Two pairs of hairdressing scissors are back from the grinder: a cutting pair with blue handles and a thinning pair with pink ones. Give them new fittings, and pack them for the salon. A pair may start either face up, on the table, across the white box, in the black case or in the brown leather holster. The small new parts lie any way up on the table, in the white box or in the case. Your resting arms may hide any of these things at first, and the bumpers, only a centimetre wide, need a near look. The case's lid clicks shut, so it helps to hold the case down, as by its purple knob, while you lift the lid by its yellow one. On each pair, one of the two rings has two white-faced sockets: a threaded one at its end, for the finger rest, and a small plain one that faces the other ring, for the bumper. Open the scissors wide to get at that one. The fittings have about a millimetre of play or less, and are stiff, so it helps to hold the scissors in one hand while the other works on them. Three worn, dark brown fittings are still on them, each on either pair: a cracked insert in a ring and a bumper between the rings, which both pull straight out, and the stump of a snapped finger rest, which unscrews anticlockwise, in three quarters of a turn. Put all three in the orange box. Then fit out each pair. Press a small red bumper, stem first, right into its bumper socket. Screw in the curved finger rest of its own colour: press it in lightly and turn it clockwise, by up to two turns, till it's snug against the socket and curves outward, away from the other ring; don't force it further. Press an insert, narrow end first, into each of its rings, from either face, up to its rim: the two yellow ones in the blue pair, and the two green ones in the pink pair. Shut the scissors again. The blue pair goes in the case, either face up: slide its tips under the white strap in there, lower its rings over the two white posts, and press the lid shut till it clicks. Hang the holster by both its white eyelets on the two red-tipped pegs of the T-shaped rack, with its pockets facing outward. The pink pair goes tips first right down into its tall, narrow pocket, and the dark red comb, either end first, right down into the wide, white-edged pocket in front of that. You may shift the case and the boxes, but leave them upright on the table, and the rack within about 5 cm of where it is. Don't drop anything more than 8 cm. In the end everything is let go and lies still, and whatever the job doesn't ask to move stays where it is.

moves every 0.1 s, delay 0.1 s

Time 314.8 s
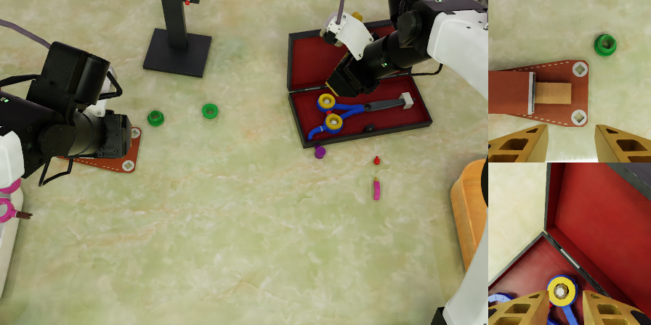C565 R546654367454584528555502583024 L456652332505588548600497495032

R520427511502531499507 L570504507520494495500
R525446513501538500505 L570510506518494495500
R528466514500545500506 L569511505518494495500
R530474520501549500500 L570508506519495494500
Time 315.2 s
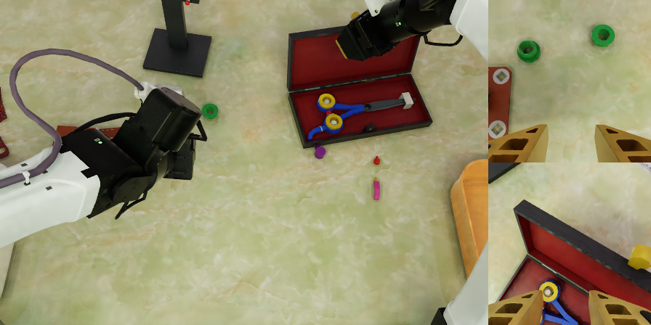C565 R551639373464584541576501565032 L480657330509580559599495491032

R526473522504544499500 L573502508520495493500
R523470525508538499500 L578495511521496491500
R518470522509526499500 L580492511521496490500
R513475517509516499500 L579495509521497491500
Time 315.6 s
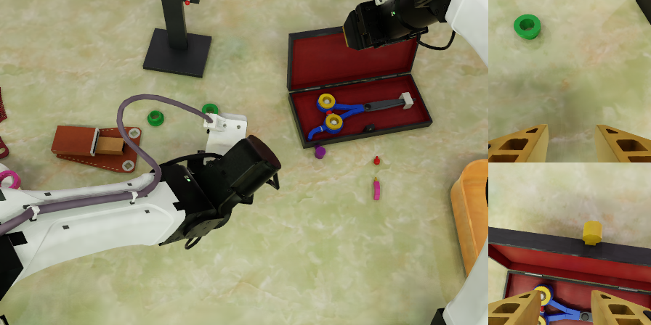C565 R556638376482586548595502532035 L504664327512572568599496487032

R509479513508509499500 L578498506520497492500
R507481511507505498500 L577500504519497492500
R506481510507504498500 L564498504517497493500
R505482510507503498500 L550496504515496493500
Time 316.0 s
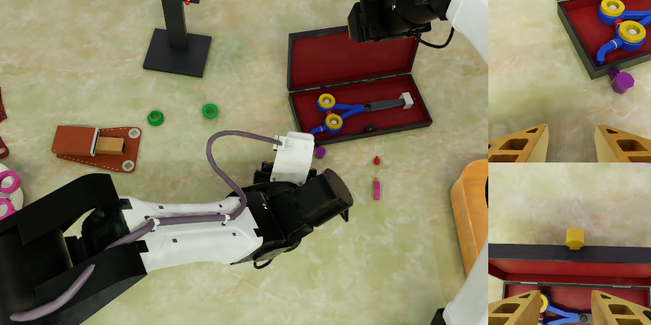C565 R557637378486585550597502524035 L529668327518560578598494482032

R504483509506502498500 L527493506511495495500
R503485506505501499500 L512491507508495496500
R502489504504500500500 L504491507506496497500
R501495501 L502492506505496498500
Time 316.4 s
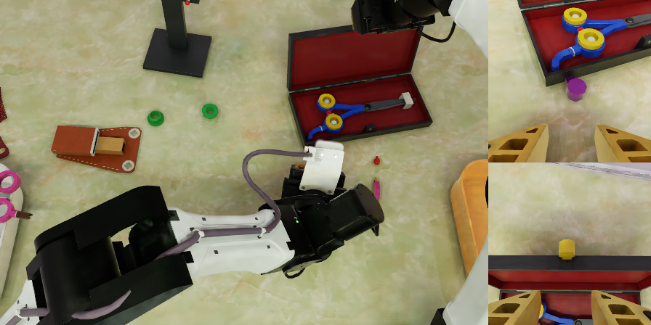C565 R558633380488583554598500522035 L538668327520554582598492482032

R501496499 L503493505504497498500
R501497498 L503494505504497498500
R501498497 L503496504503498498500
R500497497 L502499502
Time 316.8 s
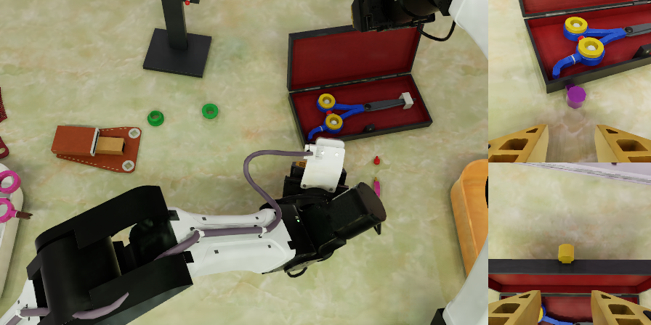C565 R558633381488583555598499521035 L539667328519551584598491483032

R500498497
R500498497
R500499497
R500500498
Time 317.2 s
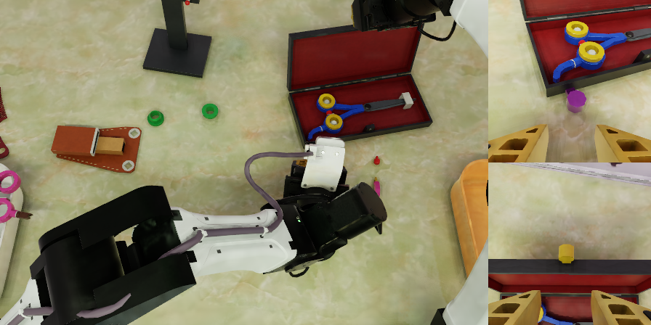C565 R558632381488582556598499521035 L539667329518550585598491484032

R500502498
R499502499
hold
hold
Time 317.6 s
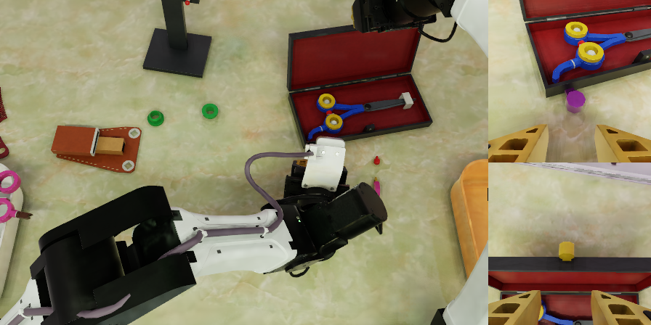C565 R558632380488582555598499521035 L539666328518550585598491484032

hold
hold
R501499503500501500500 L501491501500505500485
R502498505 L502482502500510499484
R502498505 L502483503500515499480
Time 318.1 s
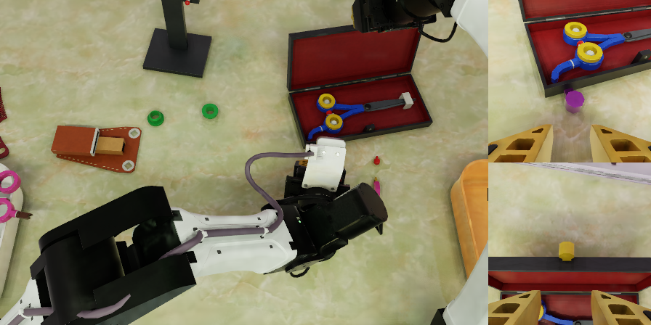C565 R558632380488582555598499521035 L540666328519550585598491483022

R500498505 L501484503500519498488
R500499505 L501481504501515497500
R500500504 L502478505502510496500
R500500504 L504478503502506496505
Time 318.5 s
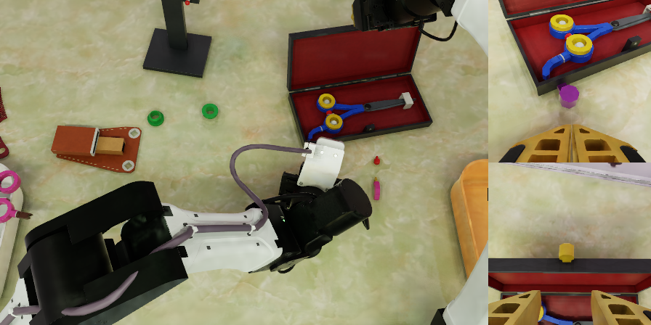C565 R558632380488582556598499521035 L540668328529551581595492471001

R500501504 L502480501501505497505
R500503503 L500481501501504497505
R500508500497500499500 L499481501501503497505
R500512499496500499500 L499483502501502497500
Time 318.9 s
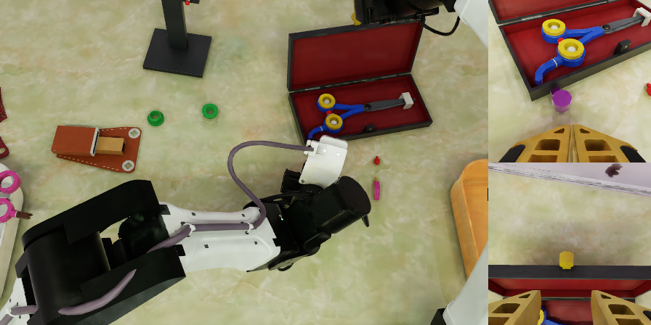C565 R558629382488580558598499521035 L541665328533550580594491467002

R501512498496500499500 L499488503
R501509498496501499500 L498497502
R501504498 L497504500
L498505499
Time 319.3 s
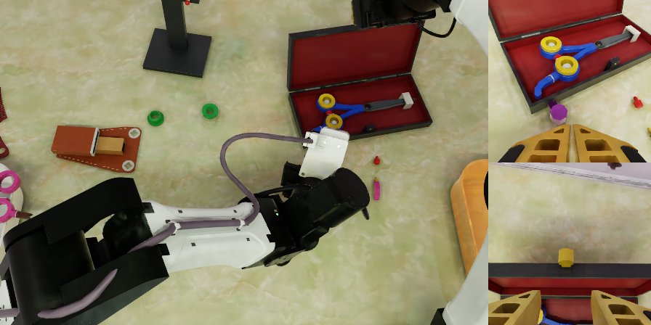C565 R558632382488582555598499521035 L541661329535548580593488466002

L499503499
hold
hold
hold
